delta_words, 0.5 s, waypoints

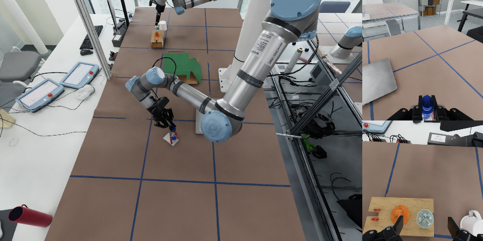R -226 863 1695, -34 94 0, -1 0 100, 88. L -52 851 560, 60 71 -37, -53 0 -85, 22. Camera 1013, 0 82 58, 100 1 0

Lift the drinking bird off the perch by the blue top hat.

R right 0 tipaway 0 open 1 L up 55 close 22
